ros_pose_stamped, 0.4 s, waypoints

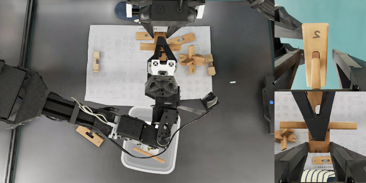R 110 -21 282, -37 0 -93, 0 100 0, 27. L 80 -24 271, 100 -2 -2, -2 -2 -100, 41. Camera -141 14 790, 22 3 -98, 3 -100 -2
right_pose: {position: {x: 0.1103, y: -0.0207, z: 0.2825}, orientation: {x: -0.001, y: -0.982, z: 0.000, w: 0.186}}
right_gripper: {position: 0.0271}
left_pose: {position: {x: 0.0801, y: -0.0237, z: 0.2713}, orientation: {x: -0.504, y: 0.507, z: -0.505, w: 0.484}}
left_gripper: {position: 0.0409}

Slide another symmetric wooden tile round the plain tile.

right_pose: {position: {x: 0.1143, y: -0.0226, z: 0.2835}, orientation: {x: -0.005, y: -0.983, z: 0.000, w: 0.185}}
right_gripper: {position: 0.0000}
left_pose: {position: {x: 0.0476, y: -0.0223, z: 0.2727}, orientation: {x: -0.503, y: 0.507, z: -0.506, w: 0.484}}
left_gripper: {position: 0.0416}
